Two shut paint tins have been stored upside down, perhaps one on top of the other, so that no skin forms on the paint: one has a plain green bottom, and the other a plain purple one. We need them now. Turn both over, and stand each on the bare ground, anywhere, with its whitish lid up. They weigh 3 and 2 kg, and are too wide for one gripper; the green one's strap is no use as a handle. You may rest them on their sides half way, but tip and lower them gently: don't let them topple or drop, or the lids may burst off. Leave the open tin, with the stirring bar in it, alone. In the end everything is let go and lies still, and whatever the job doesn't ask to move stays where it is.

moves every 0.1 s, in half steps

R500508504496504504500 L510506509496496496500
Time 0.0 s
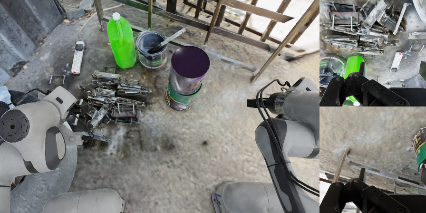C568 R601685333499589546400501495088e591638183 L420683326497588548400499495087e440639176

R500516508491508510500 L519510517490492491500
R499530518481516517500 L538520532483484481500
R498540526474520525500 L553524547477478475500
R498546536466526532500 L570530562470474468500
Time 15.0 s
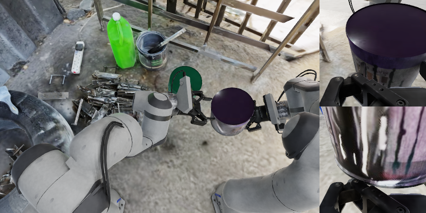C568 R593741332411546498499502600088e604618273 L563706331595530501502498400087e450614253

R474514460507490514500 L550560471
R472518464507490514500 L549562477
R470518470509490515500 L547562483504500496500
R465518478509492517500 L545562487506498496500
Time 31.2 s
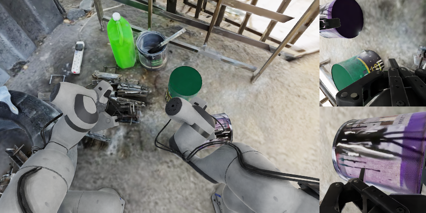C568 R557739321548587504413549492088e573614230 L473714330562578507421562498000e437614216

R484514495492508494500 L437462480489500509500
R480514495494506494500 L435460478489500509500
R476514497494506494500 L431458478487500509500
R476514497494506494500 L433458478487500509500
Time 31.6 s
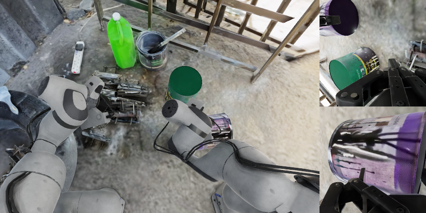C568 R555741321550586505414550492088e573614234 L465708331558581507419559499000e438615214

R480512495494506496500 L441464476488498507500
R484512495494506498500 L449470477490498507500
R488510493494506500500 L457478475490498507500
R490510495496506500500 L464482474488500505500
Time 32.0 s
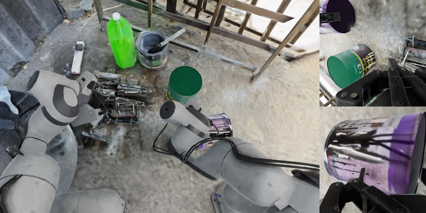C568 R554743320551586505414551492088e573614236 L459704332556582507417556499000e438615214

R490510495 L468486472488500505500
R492512496 L470488472488500505500
R492514496 L470490472488498505500
R492516496498504500500 L470490472488498503500
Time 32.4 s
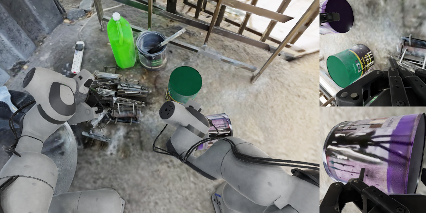C568 R554743320551586504414551492088e573614236 L457702333555583507417555499000e438615214

R494516498 L472490472488498503500
R494516498 L476494470488498503500
R496516498 L480498471488498503500
R496516498 L482502469488498503500
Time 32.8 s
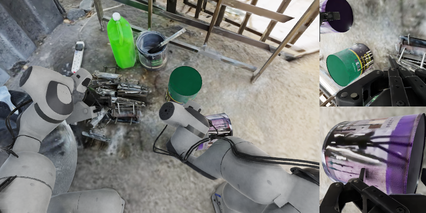C568 R554744320551586505415551492088e573614237 L455700333555583507417555499000e438615214

R498516498 L484502469488498503500
R500500500500500500500 L500500500500500500500
hold
hold
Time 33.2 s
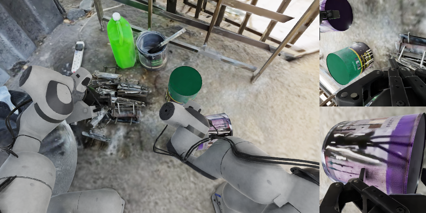C568 R554744320551586505414551492088e573614237 L455700334555583508416555500000e438615214

L500504494
L501506490
L501506490
L501506490
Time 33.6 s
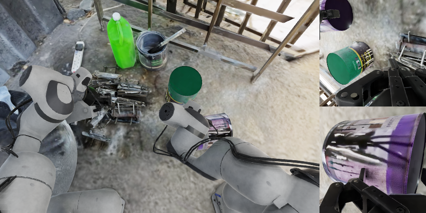C568 R554744320551586505415552492088e572614236 L455700334555583508416555500000e438615214

L501506490
L501506490
L499506490
L499506490
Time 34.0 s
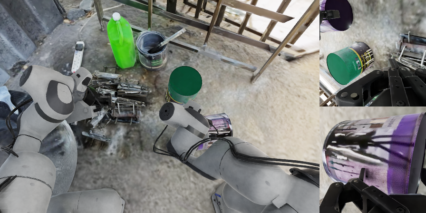C568 R554744320552586505415552492088e572614237 L455700334555583508416555500000e438615214

R496502498 L498504492
R496502498 L498504492
L498502492
L498502492
L498502492
L498502492
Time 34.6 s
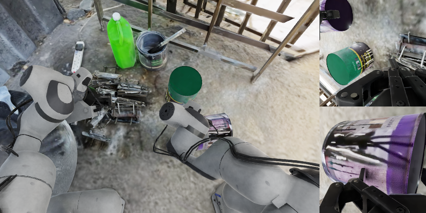C568 R554744320551586505415551492088e572614237 L455700334555583508416555500000e438615214

L498502492
L498502492
L498502492
L498500492
L500500494
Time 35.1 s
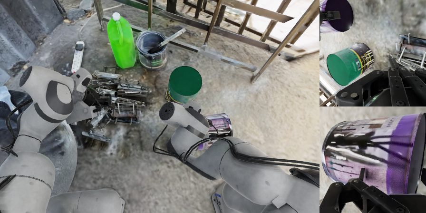C568 R554744320551586505415551492088e572614236 L455701333555583507417555499000e438615214

L500500496
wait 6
R494478498
R490456497500500504500
R488412499499500510500
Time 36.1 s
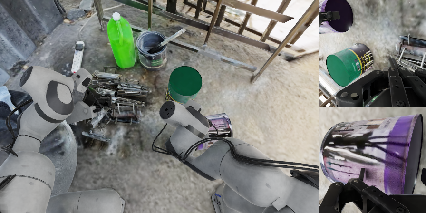C568 R552743319548587503413549492088e572614234 L455701333555583507417555499000e438615214

R494372502499498512500
R518350501498498526500
R538348500498496540500
R566386498497496550500
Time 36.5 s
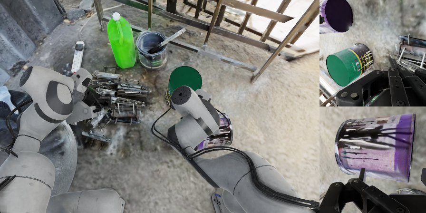C568 R552727322537593502407537491088e575616221 L455701333555583507417555499000e438615214

R585426493497496556500
R599474486495496558500
R603506486492496560500
R603524490492494562500
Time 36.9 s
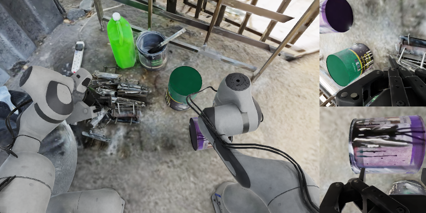C568 R567718323503600499401503489088e584619209 L455700333555583507417555499000e438615214

R600534496494494562500
R594538500495496558500
R590540501493498554500
R578540505493498544500
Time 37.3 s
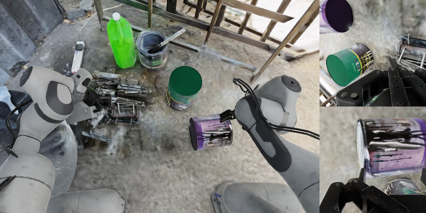C568 R581721323472596498405472487088e590618211 L455701333555583507417555499000e438615214

R570540506492498536500
R552532505493498524500
R540524508491498515500
R526516506491498510500
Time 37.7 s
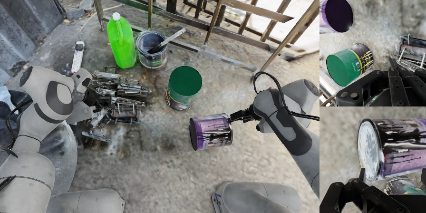C568 R588725324460592497409460486088e593616218 L455701333555583507417555499000e438615214

R514510503492498504500
R508508498492498502500
R506504496494498502500
R504504494494500502500
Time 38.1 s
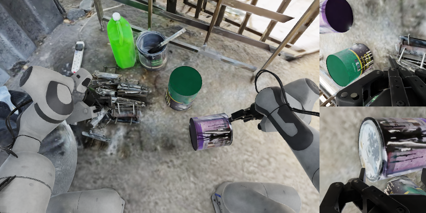C568 R589726325458591496410458486088e594615221 L455701333555583507417555499000e438615214

R504504494494500502500
R506504494494500500500
R506504494494500500500
R506504494494500500500
R506504494494500500500
R506504494494500500500
R506504494494500500500
R504504494494500500500
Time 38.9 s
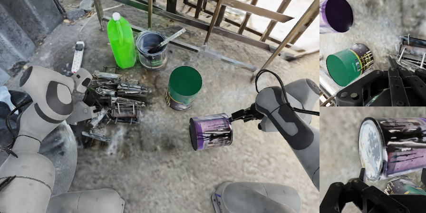C568 R589726325458591496410458487088e594615221 L455701333555583507417555499000e438615214

R504502494494498500500
R502500494
R500498494
R500498494
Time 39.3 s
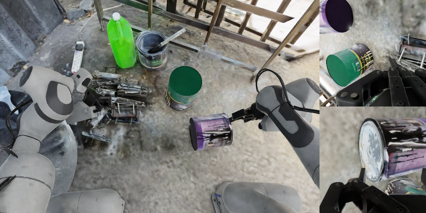C568 R590726325457590495411457487088e594614222 L455701333555583507417555499000e438615214

R500498494
R500498494
R500498494
R500500494
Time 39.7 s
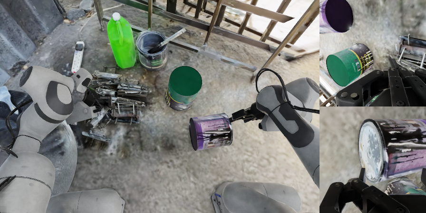C568 R590726324457590494411457487088e594614222 L455701333555583507417555499000e438615214

hold
hold
hold
hold
R492510500
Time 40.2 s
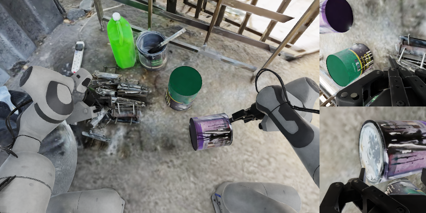C568 R590726324458590493411457486088e595614223 L455701333555583507417555499000e438615214

R484522499
R472548496
R462570496
R458578497502506498500
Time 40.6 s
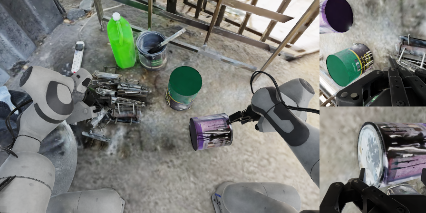C568 R587731323459591491411458485088e595614225 L455701333555583507417555499000e438615214

R458574501502508500500
R458560501504508500500
R460546504504506500500
R462536504506506500500
